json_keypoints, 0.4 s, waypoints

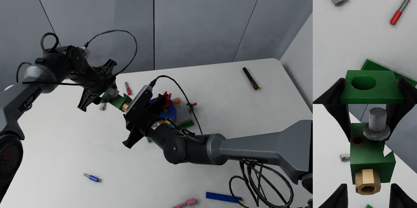R 348 72 174, 77 45 -44, 62 -69 37, 39. L 430 142 165, 26 -26 -93, 69 -62 36, 49. Camera 10 48 710, 55 -8 -83, -14 -99 0
{"right": {"points": [255.5, 17.9, 227.2, 329.9, 92.8, 163.0, 366.4, 52.1, 184.9]}, "left": {"points": [399.7, 173.0, 276.8, 454.1, 120.6, 177.4, 406.6, 163.4, 152.6]}}

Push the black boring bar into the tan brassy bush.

{"right": {"points": [282.2, -118.9, 255.4, 353.2, -50.5, 179.9, 389.3, -101.0, 195.1]}, "left": {"points": [399.9, 173.0, 276.8, 439.2, 134.3, 169.6, 422.1, 149.7, 160.6]}}
